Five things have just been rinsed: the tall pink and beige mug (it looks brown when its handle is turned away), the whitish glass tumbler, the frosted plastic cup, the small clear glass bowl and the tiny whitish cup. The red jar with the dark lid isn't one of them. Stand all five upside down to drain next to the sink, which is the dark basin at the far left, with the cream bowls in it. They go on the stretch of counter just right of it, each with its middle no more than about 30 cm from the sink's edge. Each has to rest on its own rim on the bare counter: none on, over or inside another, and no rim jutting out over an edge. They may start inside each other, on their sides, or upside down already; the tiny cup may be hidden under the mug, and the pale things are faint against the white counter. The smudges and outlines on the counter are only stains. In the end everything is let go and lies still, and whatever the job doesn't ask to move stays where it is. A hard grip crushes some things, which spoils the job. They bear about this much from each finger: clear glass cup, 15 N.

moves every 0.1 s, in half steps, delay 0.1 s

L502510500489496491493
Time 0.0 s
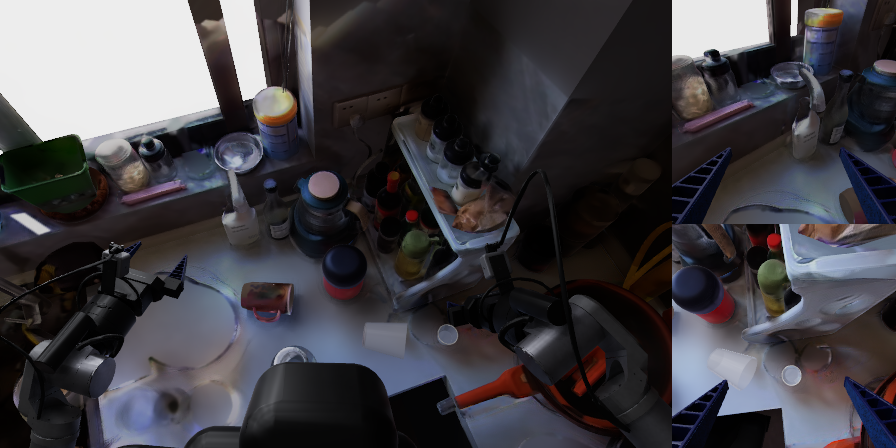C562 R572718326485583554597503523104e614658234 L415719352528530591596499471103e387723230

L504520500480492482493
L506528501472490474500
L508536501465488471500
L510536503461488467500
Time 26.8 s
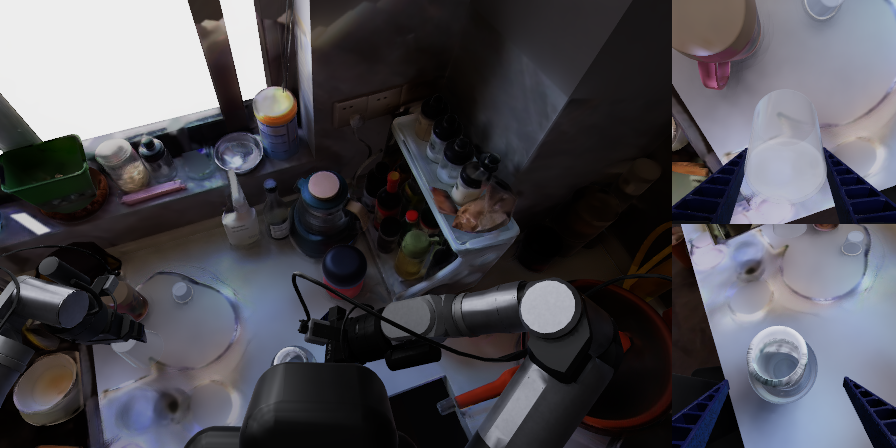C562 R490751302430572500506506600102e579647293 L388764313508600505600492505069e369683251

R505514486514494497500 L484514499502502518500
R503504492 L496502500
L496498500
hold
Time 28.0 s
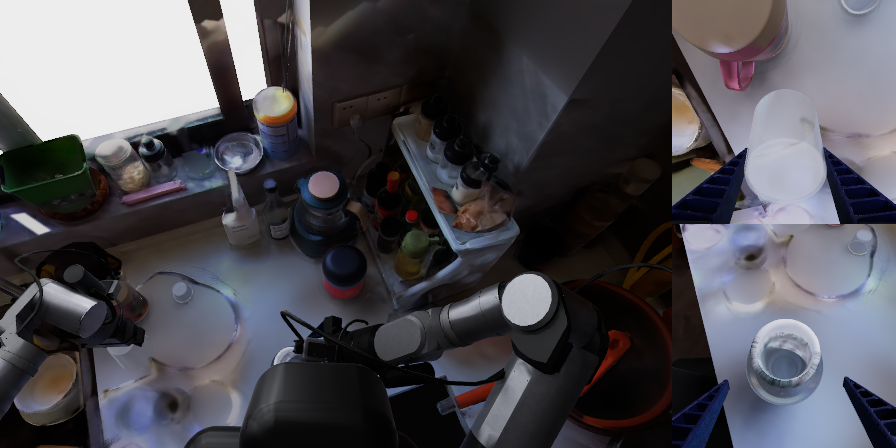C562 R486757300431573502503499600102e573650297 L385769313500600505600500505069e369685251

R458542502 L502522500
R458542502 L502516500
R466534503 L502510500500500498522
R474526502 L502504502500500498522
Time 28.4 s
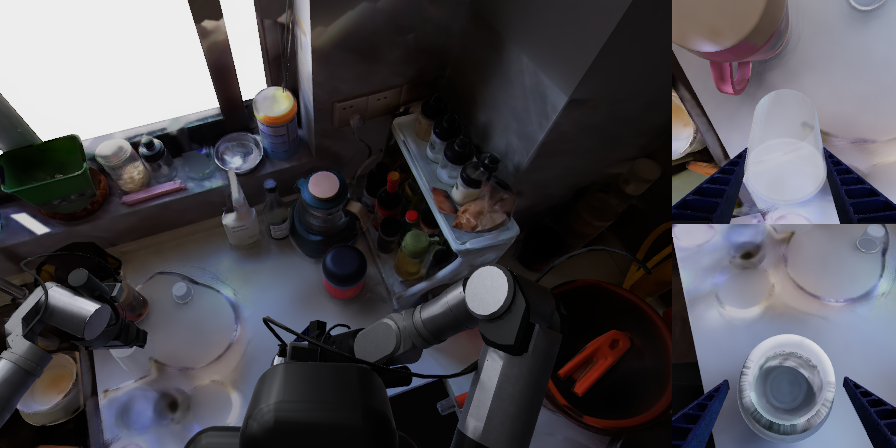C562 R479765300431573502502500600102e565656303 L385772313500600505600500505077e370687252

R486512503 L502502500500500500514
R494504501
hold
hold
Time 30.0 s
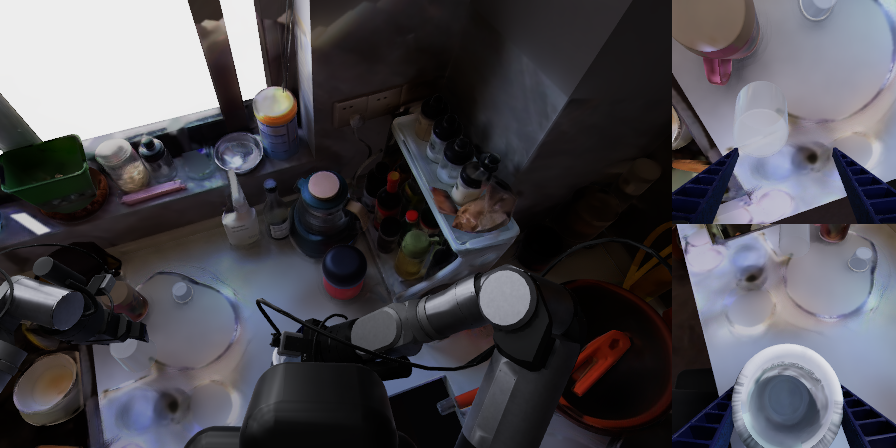C562 R479747301429571501507506600074e572645295 L393755313522597507597477504090e368681248

R537428507470518525490 L584456501505498447500
R553436513464524527490 L598456499505500445500
R560438517464528529490 L604454499505500445500
R560444521464530529490 L608452496507502445500
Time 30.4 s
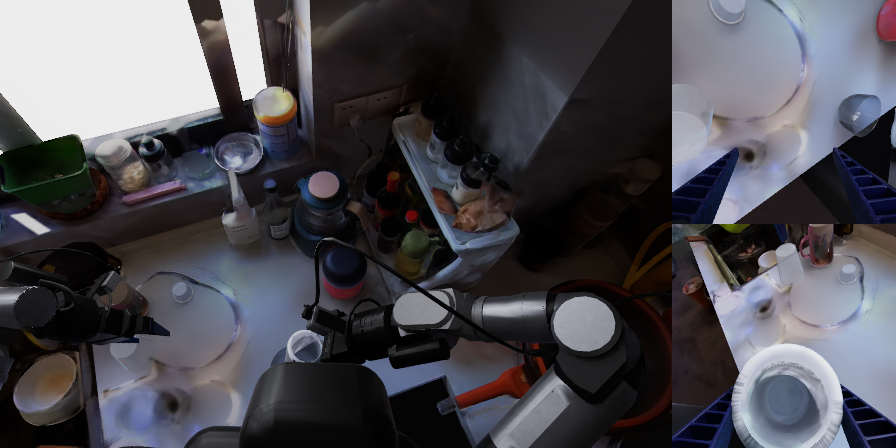C562 R488732303417555498519531593074e591647284 L414746313558581510581441504090e369689244

R558448519464530529490 L608450496507502445500
R548456522465530531490 L608446494507502445500
R540462521467530531490 L604444495509500445500
R528472522467530531490 L598446495509500445500
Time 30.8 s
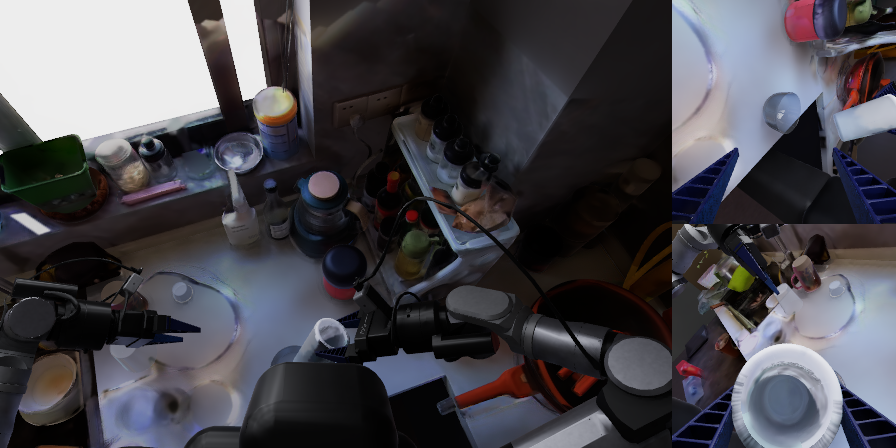C562 R499723307407536506527558576074e604654272 L436735312585550513551414500090e374702241

R518476521469530533490 L590450494509502445500
R506486520469530533490 L580456495507502447500
R498492518471530531490 L572460496508502449500
R485496515473528531490 L556472499506502457500e554568499
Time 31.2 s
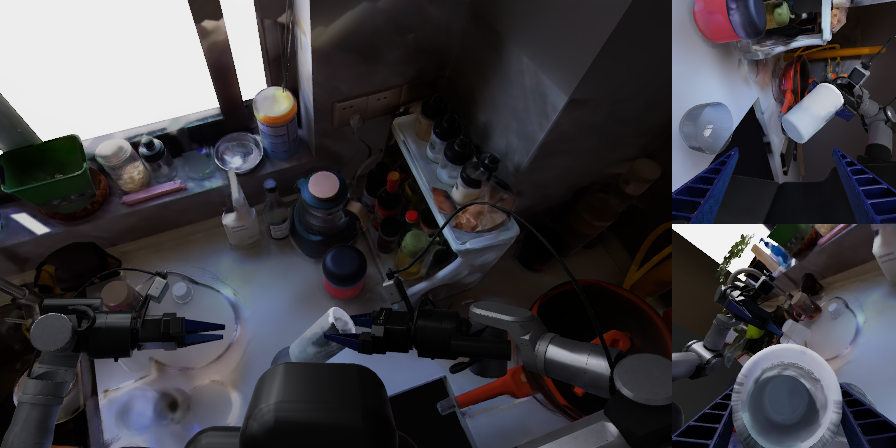C562 R501720312404518522527579555074e608661269 L453726311598513514514401495090e382717239

R477498512473526533490 L544480500505500463500e550558502
R473502510473526535490 L522488502504500480500
R471504513475526534490 L506496501
R467504511475526532490
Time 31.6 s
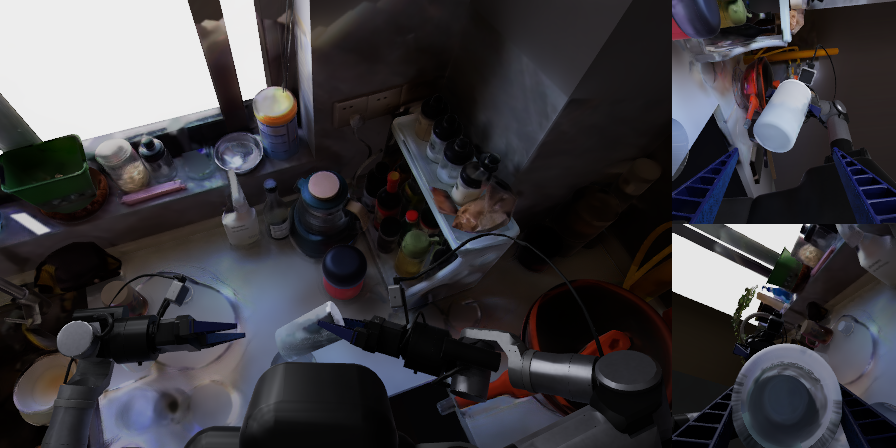C562 R496721316408502540517592535074e607673272 L459724311599497514498400493090e388725239

R467504513477526532490
R471502511481522530490
R477502510482518526490
R488498505491510515490
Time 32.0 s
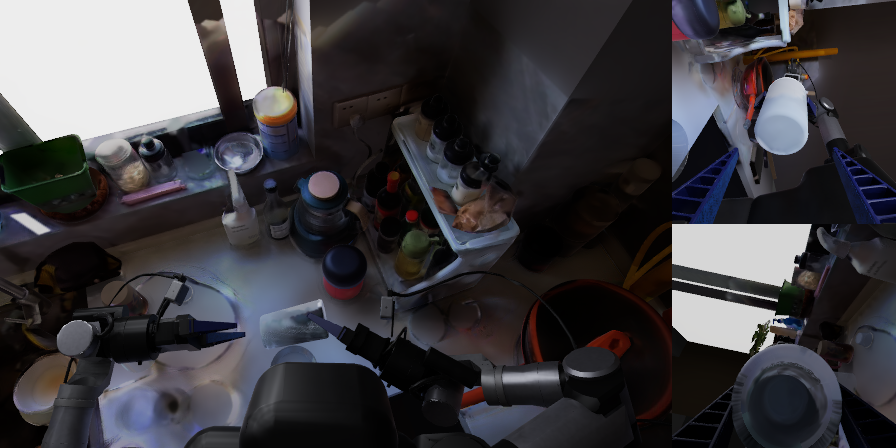C562 R490723318417492554502598518074e605685275 L459724311599497514498400493090e388725239

R496496502499504506490e491506511
R500494504e495496510
R500496502
R500496502
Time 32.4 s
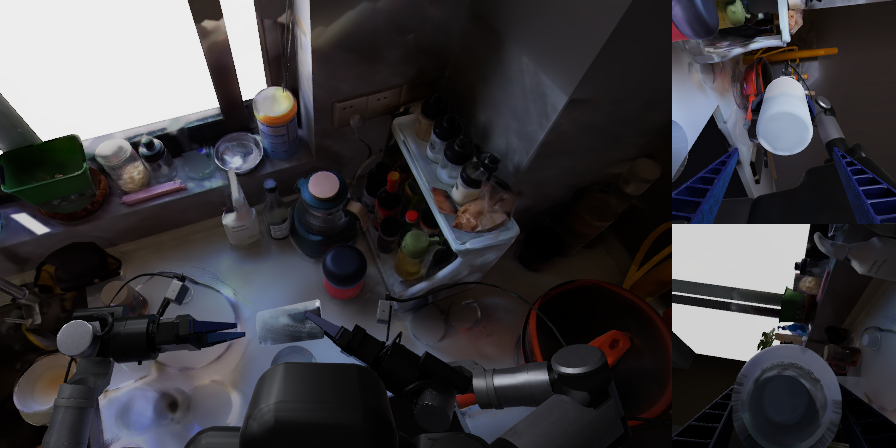C562 R490723318418491556500598517074e603688277 L459723311599497514498400492090e388725239

R500494504
R500496502
hold
hold
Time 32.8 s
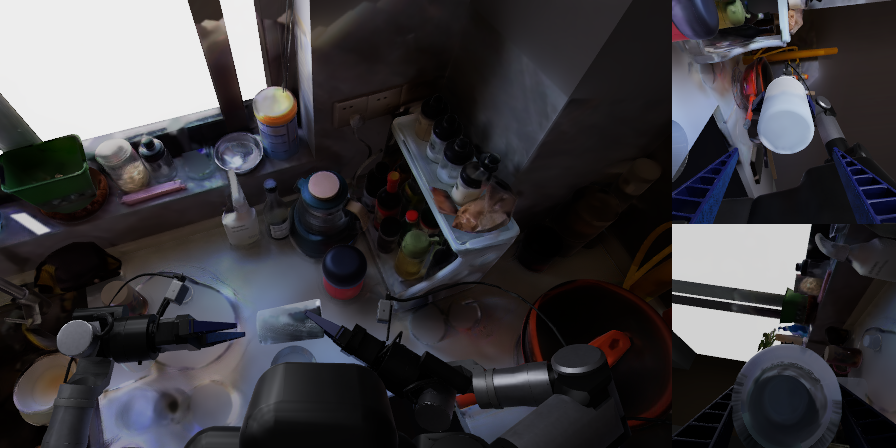C562 R490722319418490556500598518074e603688277 L459723311599497514498400492090e388725240

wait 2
L516500503
L533498505
L551498506500500500493
Re493490513 L559498505498500500493
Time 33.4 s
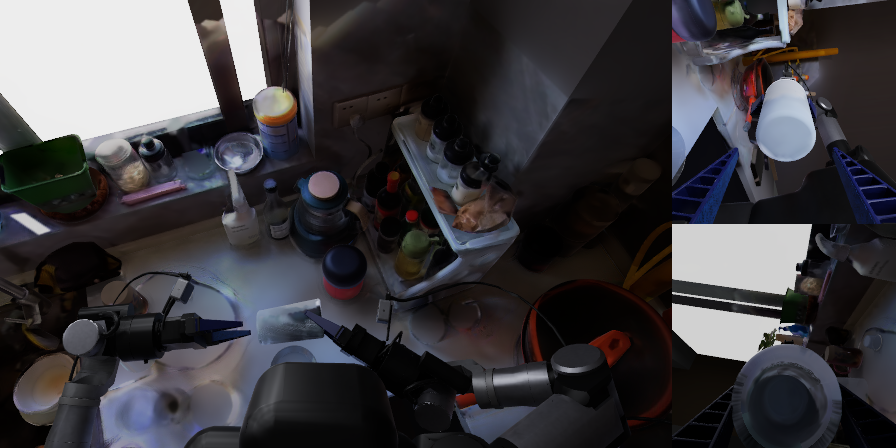C562 R490722319418490556500598518074e603688277 L464723312599497514499400492088e390726241

Re493488515 L556498503498502500488
L551498504500502500491
L539498505500500500495
L528498502
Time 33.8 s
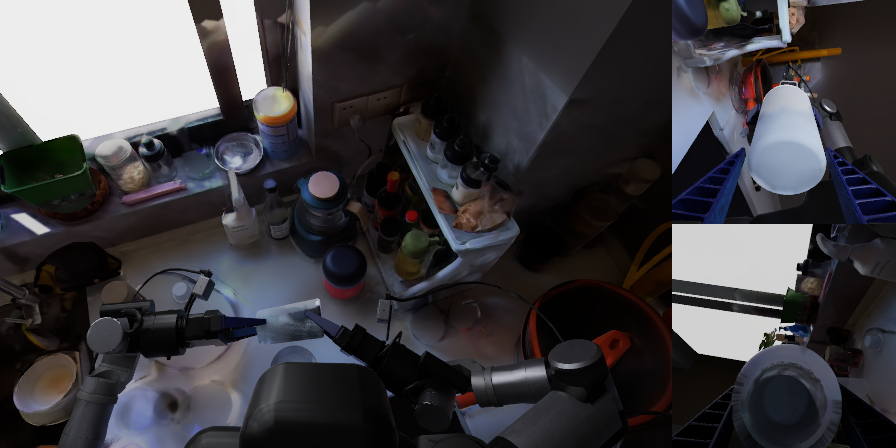C562 R490722319418489556500598518074e602687278 L474723313599498514499400492076e392728242

L516500501498500498473
L508500499498500498473
L502500500498500500484
L502500500498500500485
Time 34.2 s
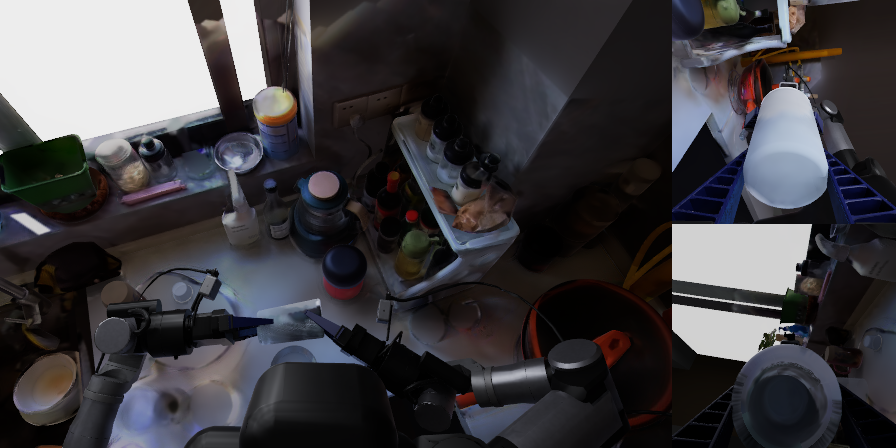C562 R490722319418490556500598518074e602687279 L476723313599498514499400492065e393729243

R498500500500500500520e495492508 L502500500498500500485
R498500500500500500520e495492508
R517504488498498498515 L484500497498502504490
R538508477 L464502497499500508490
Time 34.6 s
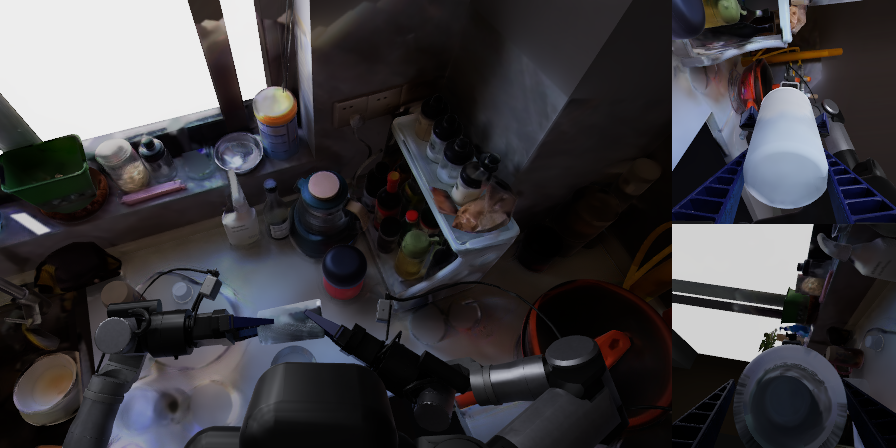C562 R490722318417489555499598518093e603684278 L475723313599499513500400493065e391727243

R548518472488498495488 L448510501498500518490
R550522472477498492488 L442520501494500529490
R543530484467494487480 L441530509496500541490
R534538495460492483486 L443538513494500549490
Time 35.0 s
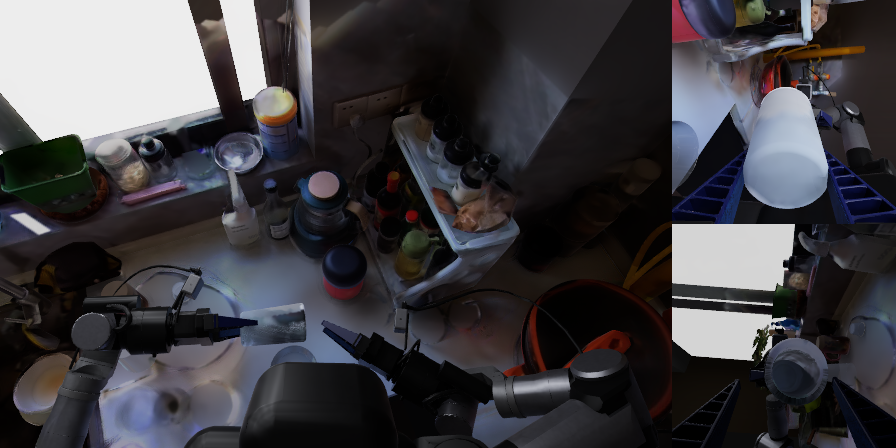C562 R500727312415503553505600502076e607677272 L464728313597519513520402496065e384719244

R525542506460492481480 L443542519494502551490
R519548512458492480487 L442546521494502551490
R514552517462494477481 L436550522492500551490
R510554517464494475487 L432552522492500551490
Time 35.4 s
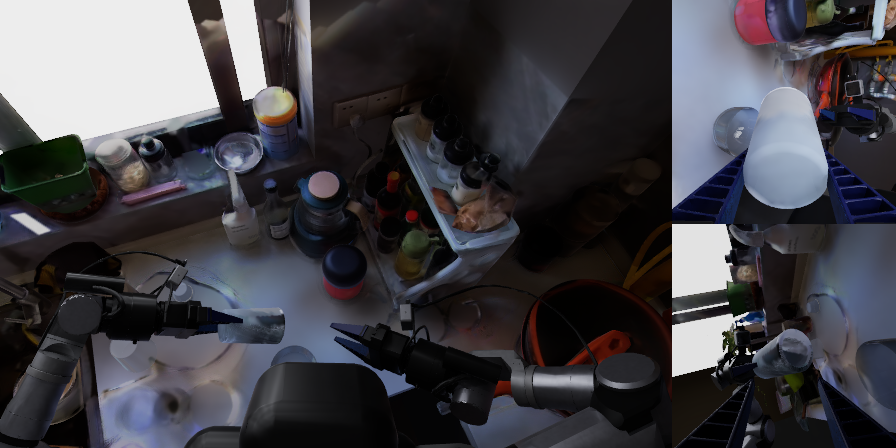C562 R504737314415531543520594472052e608667271 L451738317583554510555416500065e376706251

R501556506462496473484 L428550522494502551490
R496558502461498471490 L426548521494502551490
R487556489461500471495 L423544517492500551490
R485554485463502467500 L423542515492500551490
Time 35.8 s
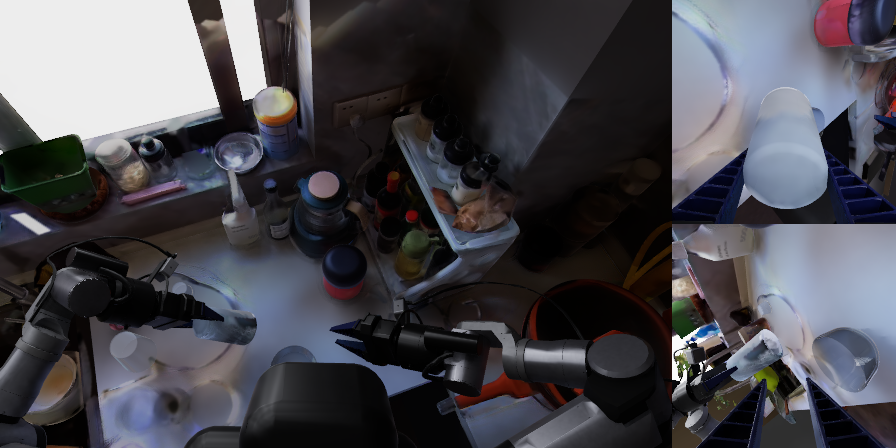C562 R503750313424558529538575446036e604664277 L436748321557582506582442504065e374695259

R477544470463506469500 L427540512495500553490
R473536466467508471500 L431540510495500553490
R468538451465512471500e470544543 L442536507494500549490
R461534443467512471500 L452534506494500547490
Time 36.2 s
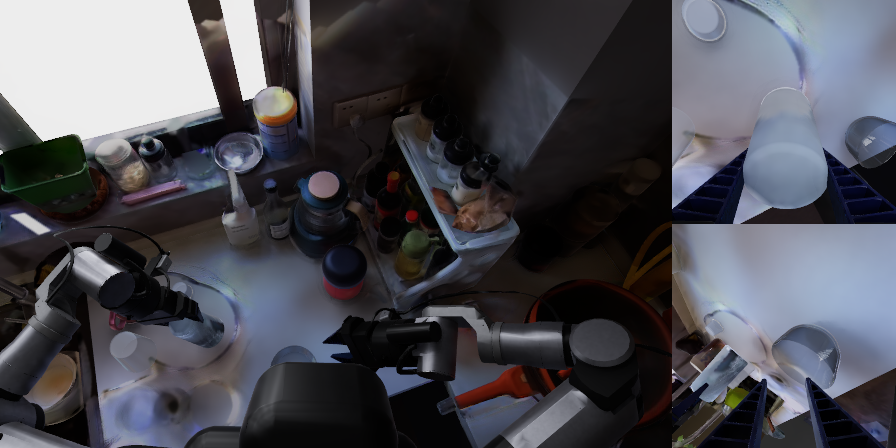C562 R499759306441580514547548426036e597668286 L420757323523597502597477507065e375691267

R462532435465514471500 L468530503493500539490
R462528433465514471500 L480526502495500531490
R469524443472512476500 L490514503497500516490
R476520454478510480500 L498502502e499478508
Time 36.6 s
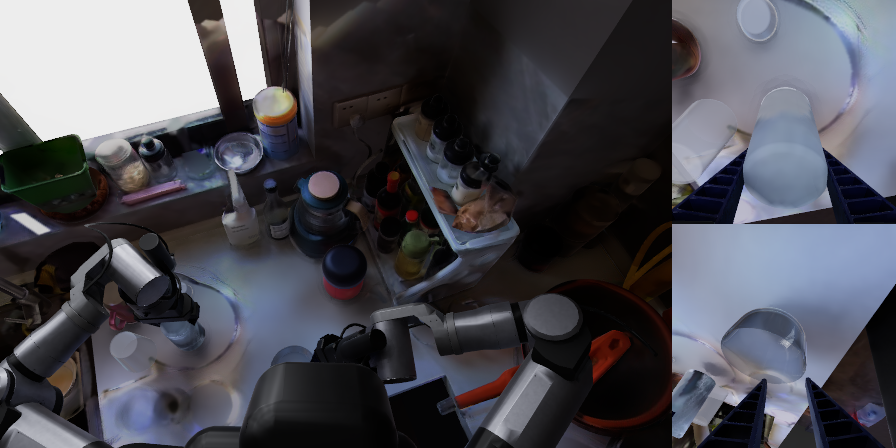C562 R492766293460591499545519413036e585673296 L416762323501600499600499507065e379691274

R490512475487506489500 L496498502e494476503
R495504494 L494498503
hold
hold
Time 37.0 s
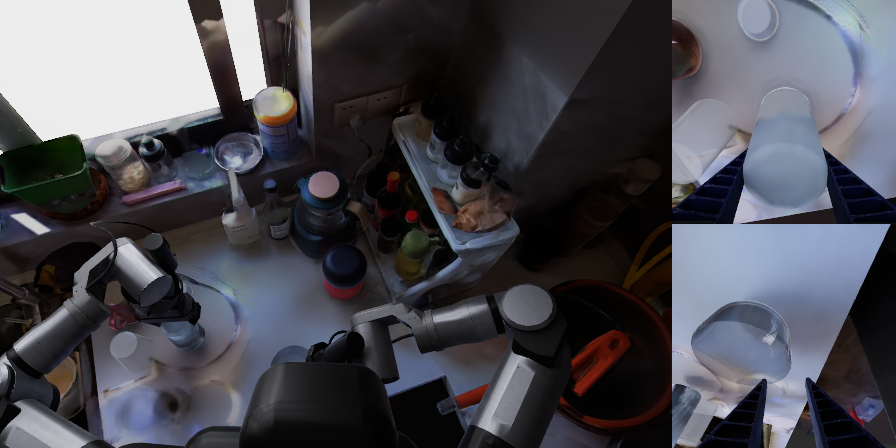C562 R490767290464593495544512411036e580675300 L416762324501600499600499507065e379689275

hold
hold
hold
hold
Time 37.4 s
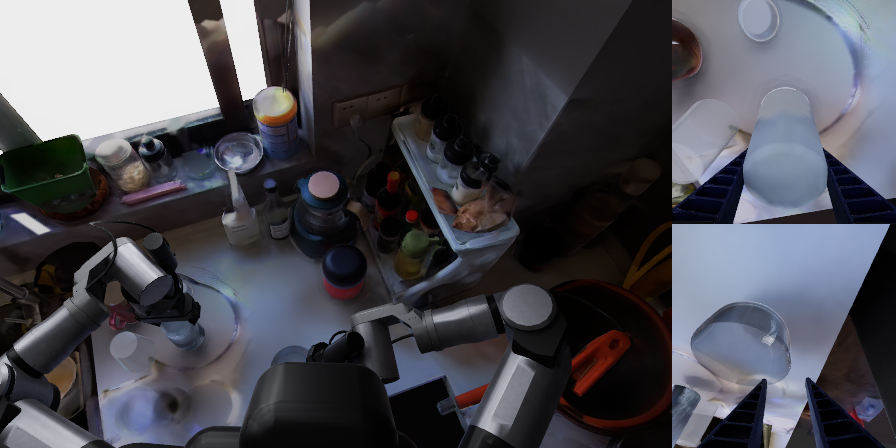C562 R490767290464593495543512411036e579675300 L416762324501600499600499507065e379690275

hold
R500508500 L498508500
R500516498 L498518500
R496530496 L500524498
R492540495 L502526496
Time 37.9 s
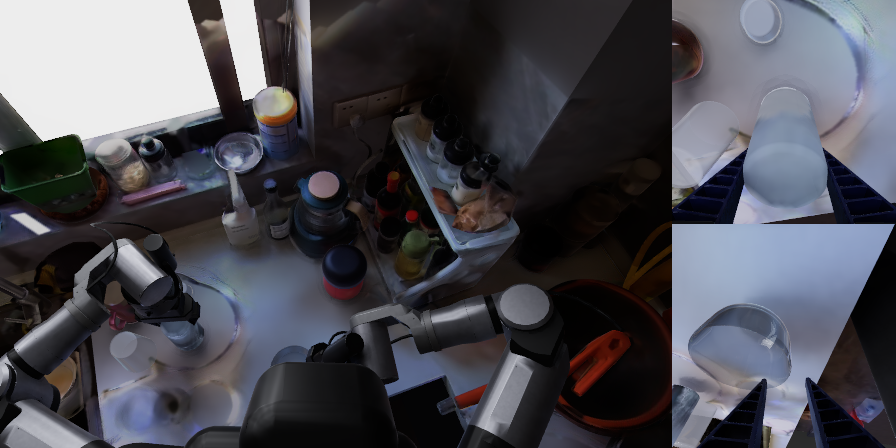C562 R490770290464593495544512411036e578677300 L415765324501600499600500508065e379690275

R490546495500500498488 L502522498e500496500
R488548495500500498488 L502516498e500492502
R490540495500500500493 L500506500500502502522
R492530497 L500502500500502500522
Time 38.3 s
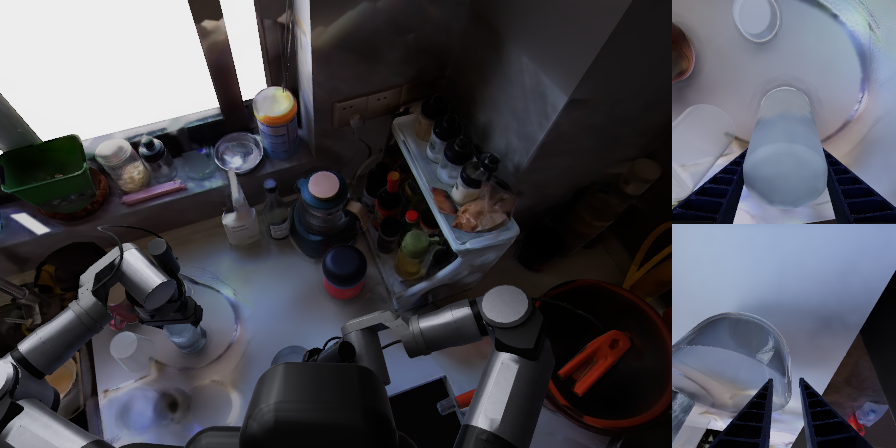C562 R487779289464593495544513411025e575683301 L416768324500600499600500507070e379690275

R496516498 L500502498500500500516
R500506498
hold
hold
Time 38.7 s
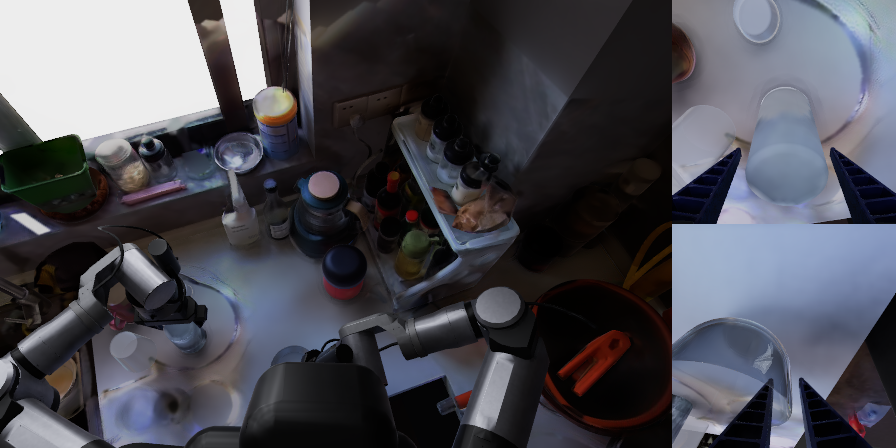C562 R486781289464593495544513411025e574685301 L415768324500600499600500507085e379690275

hold
R500502498498500500475
R500502500498500500475
R500500502500500500488
R502500500500500498495
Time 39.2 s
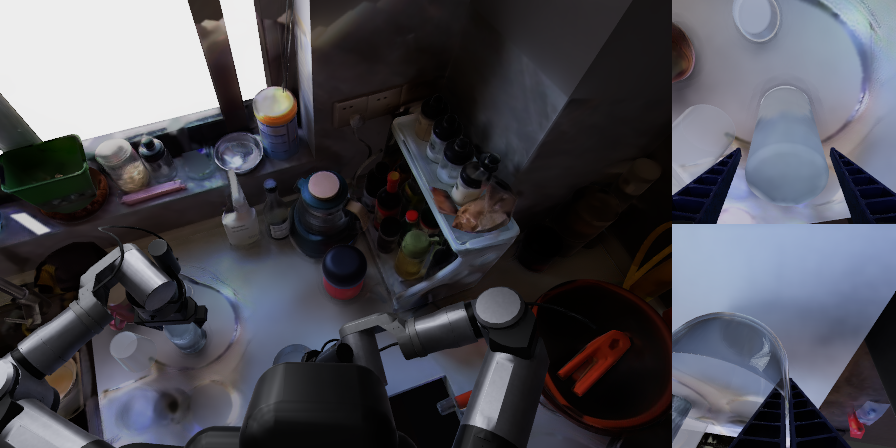C562 R486781289464593495544512411005e574685301 L416768324500600499600500507085e379690275

R500482502502498502496 L500478500
R500464502505496508495e525490490 L500456500
R493446509512492519495e548488478 L504438504501502492500
R489442509515488529496 L508432503501502486500
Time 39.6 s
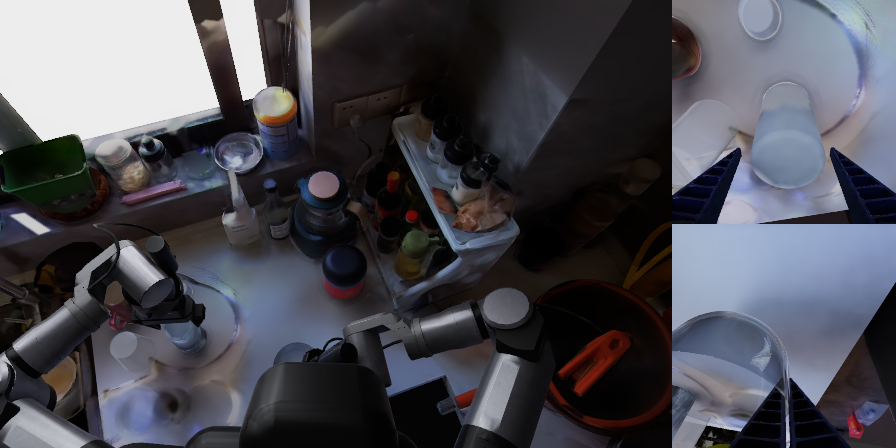C562 R487775290459591498546518413005e579684299 L416761323503600498600497507085e378686274

R487446511519484538496 L516436503502502476511
R485450515524482542496 L528442500501504466511e482462476
R487456517526482544496 L536452497498504456506e483474471
R486456521526480544496 L544458498498502452500
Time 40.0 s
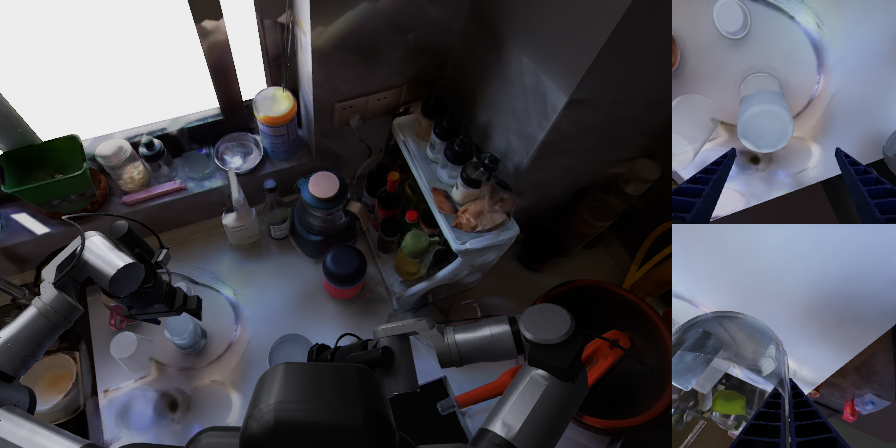C562 R484765293434575505547547425005e590682292 L422749323527596498596473504096e375681270

R488460525526482542496 L552464493500502450507
R489458533528484542496 L557464491499502448507
R491456531530482540496 L557464489497502448500
R493456533532480539496 L557464489498502450500
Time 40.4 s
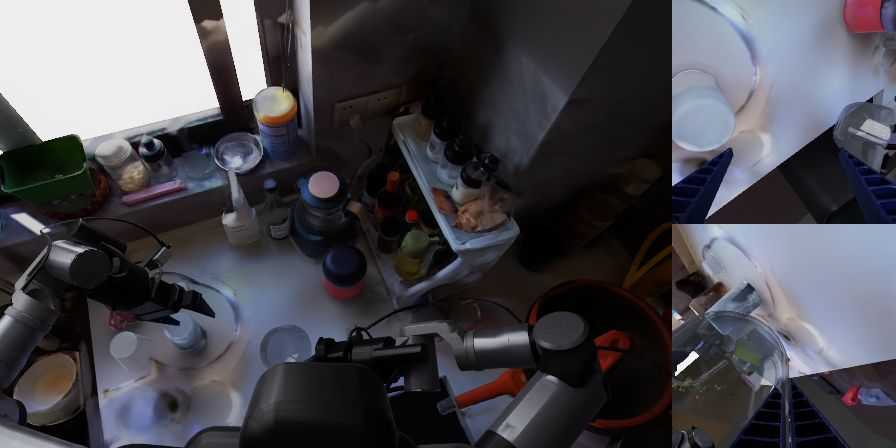C562 R481756298414550507538573443005e594680289 L434741320561579495580439502102e373683265

R491452529532480539496 L555462487500502450500
R493452529532480539496 L555460485499504448500
R494448527532480541496 L551462483497504448500e511564487
R496448526532480539496 L547462484497502448500
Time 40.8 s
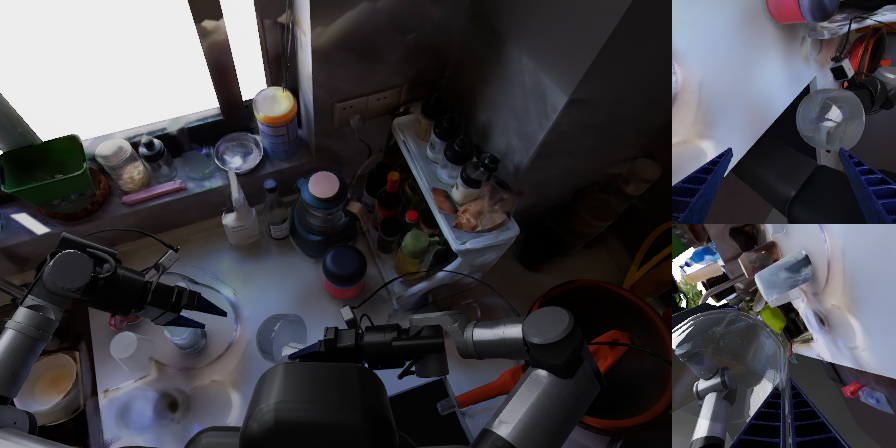C562 R480746303402522500521592467005e591682291 L446733317585552492552415501102e374693262

R496446526531480537496 L543462484497502446500
R494444527531480537496 L541464484497502448500
R496454522527482532496 L539470487500502450500
R498460518522486524496 L535472489500502452500
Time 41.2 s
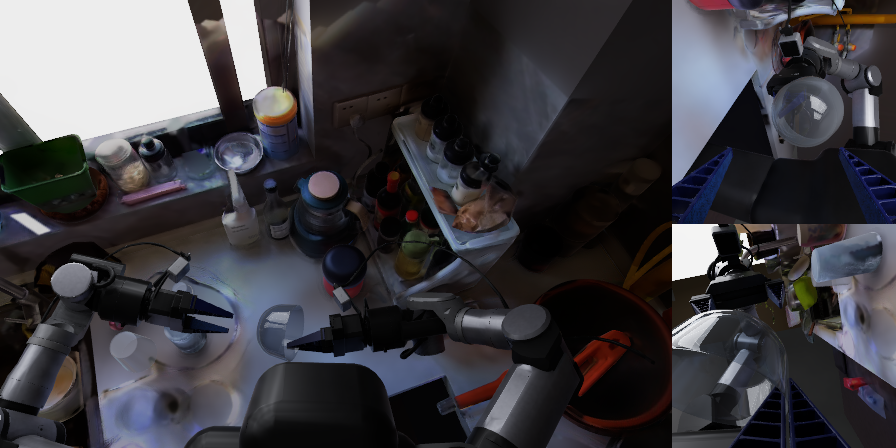C562 R479736307401498487499599489005e586688294 L455725314598517490517401502102e379706260

R499476512513494513496 L529480491498502458500
R499488506505500506496 L526486494499502466500
R498494502 L514494497498502482500
R498492502 L504498500
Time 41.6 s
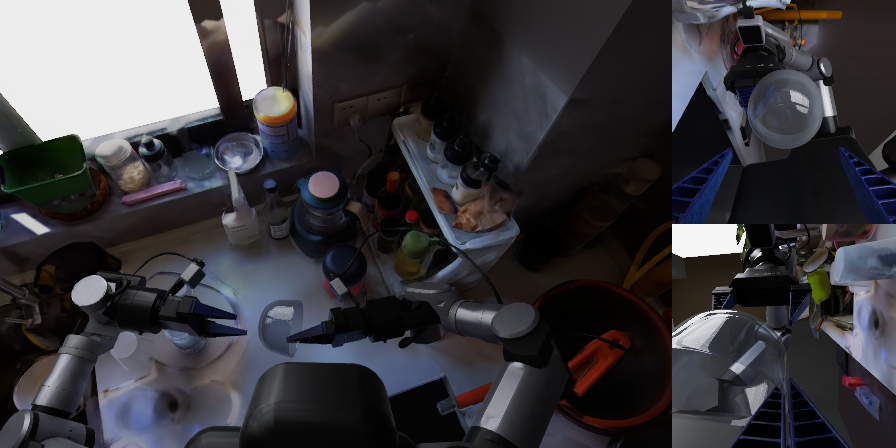C562 R479734308401494484495600494005e583690295 L460722312599494489494400503102e384715260

R498492502
R498492502
R498494502
R498496500
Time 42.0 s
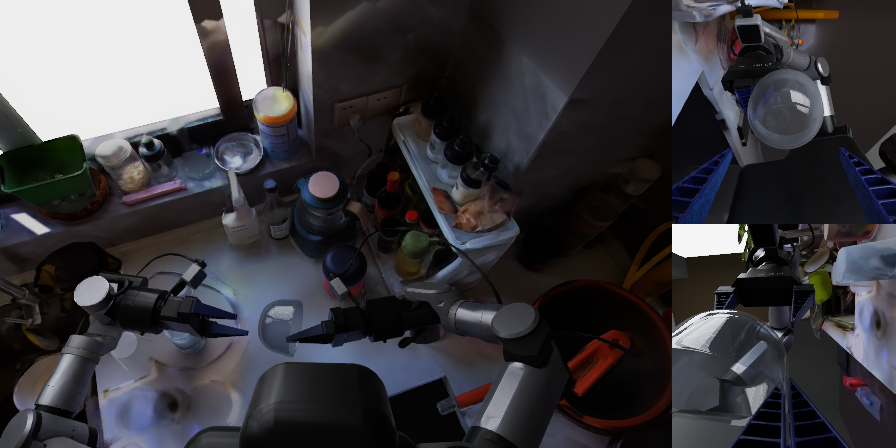C562 R479733308401493484494600494005e583690295 L460722313599493489494400503102e385716260

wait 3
L514498501
L526498502
L542498502
L550498502
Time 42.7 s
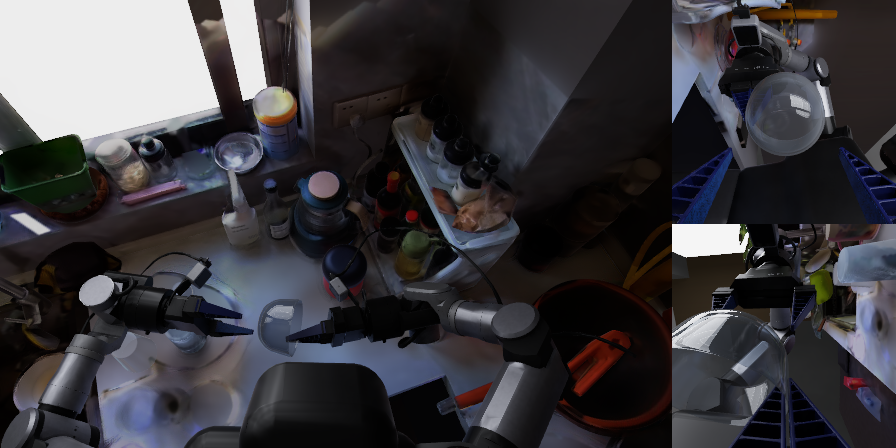C562 R479733308401493484494600494005e583690295 L465722313599493489493400503102e386717261

L552496497
L548498496
L538498495
L528498496
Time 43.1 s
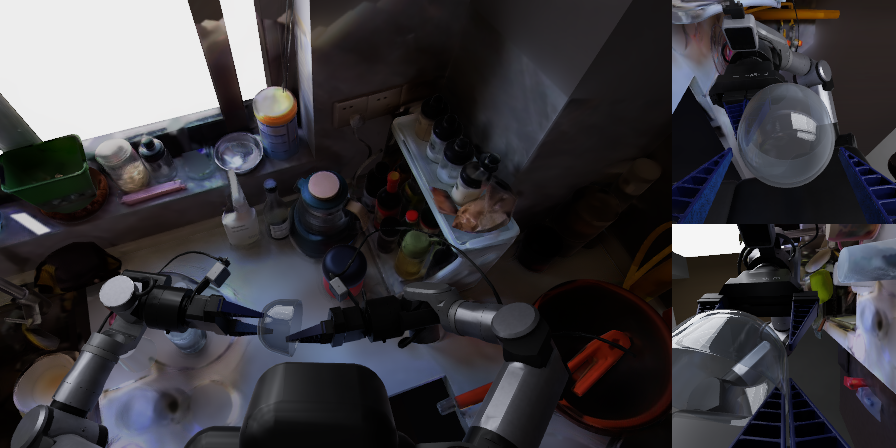C562 R479733308401493484494600494005e583690295 L474721313599493489493400503102e387719262

L514500497500500500478
L506500497500500500478
L502500500500500500480
L502500500500500500480
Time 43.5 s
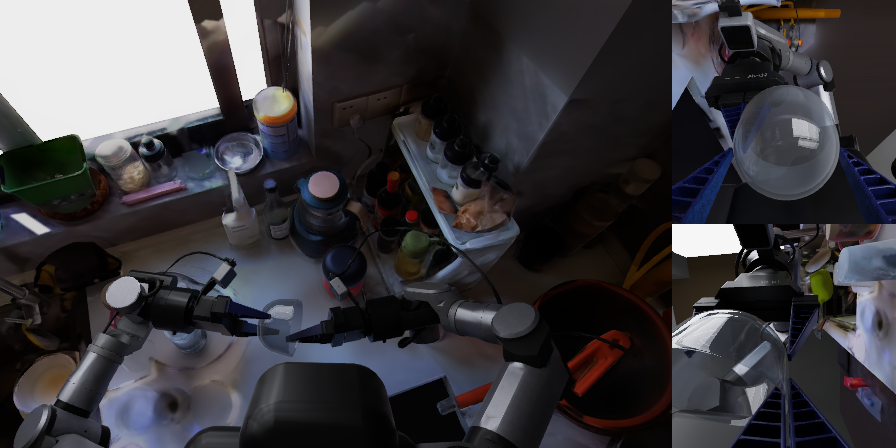C562 R479733308401493484494600494005e583690295 L476721312599493489493400502101e388719262

L502500498500500500480
hold
R500500500500500500518
R500500500500500500518
R512500497500500500513 L482502500500500504490
R526500494 L462506503503500508490
R534504493 L442512501510502517490
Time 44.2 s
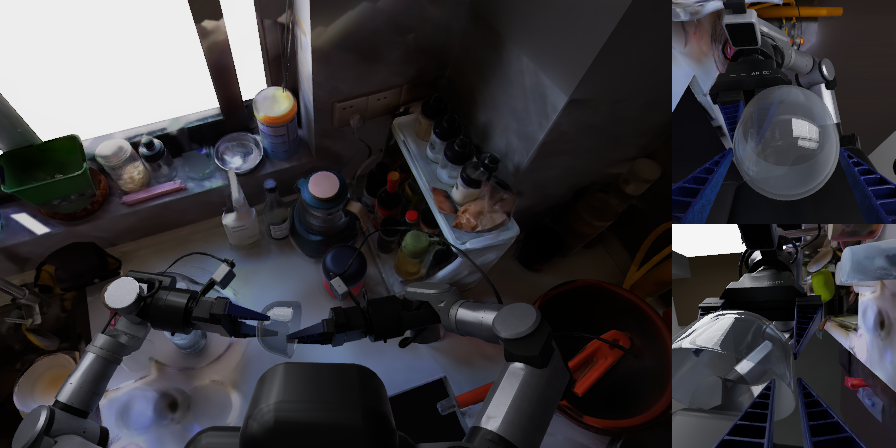C562 R481732308401493485493600494021e585689295 L473722312599496488496400502101e386717261

R533502491 L435520494514504525490
R520502494 L428532484519506536490
R508506495 L427540474522508542490
R502506498 L423546465524510544490
